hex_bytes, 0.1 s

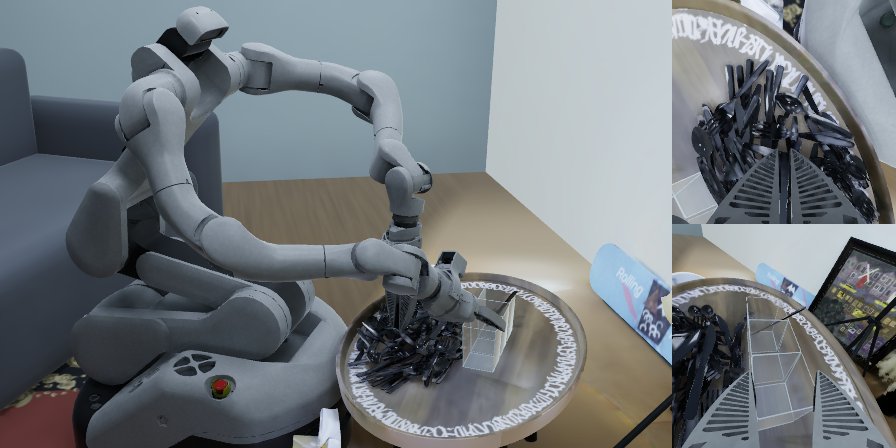R 321 791 1528, 57 62 53, 78 -23 -58, 80. L 143 815 1582, -2 100 0, -69 -2 72, 12. Base. Camera 889, 0 34 94, 100 0 0

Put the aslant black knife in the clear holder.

8008008008008008005BB8068047C57FA8137E9F29800800800
